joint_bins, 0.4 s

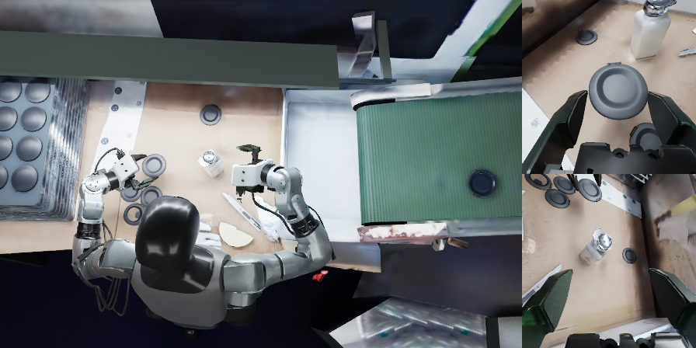R joints -41 -56 2 -30 13 29 73, 276 -79 204, 29 73 -62, 88 4 47, 81. L joints -5 41 20 -24 -12 34 -63, 263 176 90, 56 -65 -51, -78 -62 -8, 63. Camera -65 -182 1399, 26 4 -96, 14 -99 0

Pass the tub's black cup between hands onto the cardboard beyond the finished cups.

128 128 129 128 128 128 128 254 130 111 119 159 138 107 140 175
